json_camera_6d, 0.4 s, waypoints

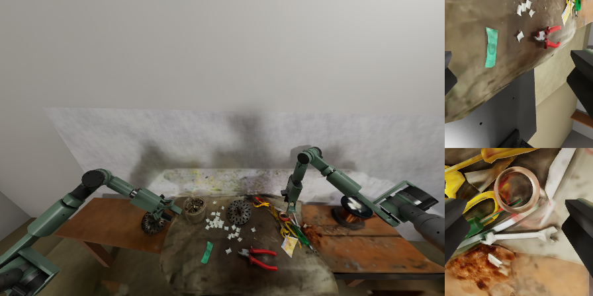R 368 331 800, 0 86 50, 22 -49 84, 63. L -210 306 636, 75 59 28, 65 -60 -47, 73. Base. Camera 805, 1 -85 -53
{"right": {"position": [0.368, 0.331, 0.800], "rotation": [-0.976, -0.106, 0.189, 0.217, -0.493, 0.842], "gripper": 0.063}, "left": {"position": [-0.210, 0.306, 0.636], "rotation": [0.108, -0.534, 0.839, 0.648, -0.602, -0.467], "gripper": 0.073}, "base": [0.000, 0.000, 0.000]}

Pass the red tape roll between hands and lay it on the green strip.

{"right": {"position": [0.357, 0.365, 0.821], "rotation": [-0.895, -0.101, 0.434, 0.438, -0.386, 0.812], "gripper": 0.065}, "left": {"position": [-0.211, 0.307, 0.636], "rotation": [0.105, -0.533, 0.839, 0.650, -0.602, -0.464], "gripper": 0.075}, "base": [0.000, 0.000, 0.002]}
